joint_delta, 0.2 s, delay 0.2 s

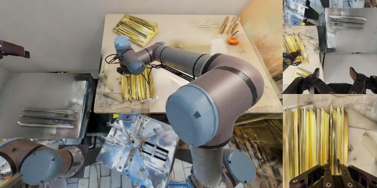R joints 121 -52 85 -125 -91 28, 531 89 37, 4 0 -100, -8 100 -1, 21. L joints 73 -126 112 -101 -82 -15, 369 447 423, 46 0 -89, -1 100 0, 88. Camera 72 9 764, 40 -2 -92, -1 -100 1

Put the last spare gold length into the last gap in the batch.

R498507497505505498479
